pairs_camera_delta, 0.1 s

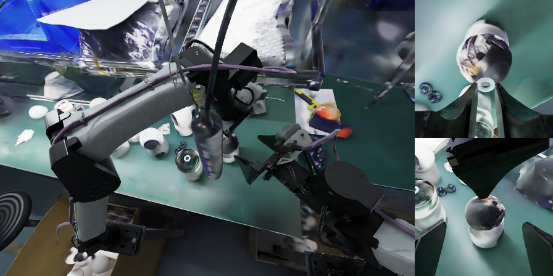R 114 27 424, -62 -61 49, 77 -58 25, 87. L 62 -20 488, 38 29 88, 58 66 -47, 19. Camera 695, -11 -51 -86

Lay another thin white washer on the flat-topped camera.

R: position x=+0 y=+0 z=+0 rotation rx=+0.1 ry=+0.0 rz=+0.1 grip=+1 | L: position x=+2 y=+3 z=+8 rotation rx=-0.7 ry=-0.8 rz=+0.4 grip=-12
